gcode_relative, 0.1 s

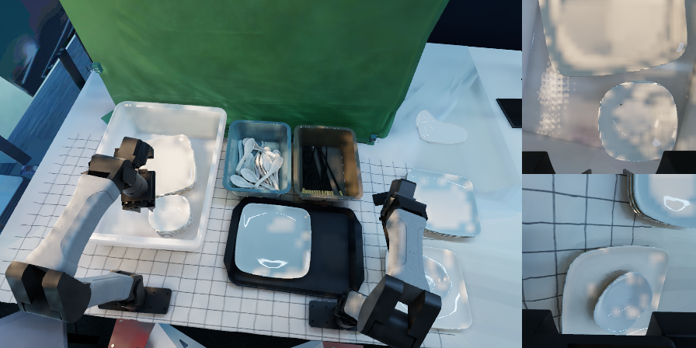R 160 -457 135, 2 -50 -87, 6 -87 50, 28. L 213 283 177, 26 10 -96, 19 -98 -5, 32. Camera -112 -47 966, 51 2 -86, 7 -100 3

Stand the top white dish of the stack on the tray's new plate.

T1 G91 G1 X0.0 Y0.0 Z0.0 A0.0 B0.0 C0.0 S27.6
T2 G91 G1 X0.1 Y2.6 Z-0.7 A-0.2 B0.4 C0.8 S32.9
